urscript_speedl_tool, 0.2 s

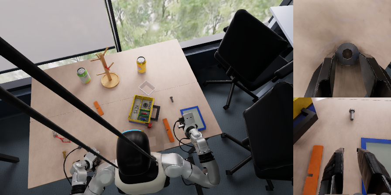R 177 941 352, -27 54 80, 95 1 32, 18. L -292 1029 150, 31 86 41, 79 0 -61, 30. Camera 1041, -2 89 46, 100 2 0

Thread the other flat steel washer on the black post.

speedl(in_tool([0.000, 0.000, 0.000, 0.00, 0.00, 0.00]), a=5) # right
rq_move(198) # right
speedl(in_tool([0.001, -0.001, 0.002, 0.00, 0.00, 0.00]), a=5) # left
rq_move(255) # left
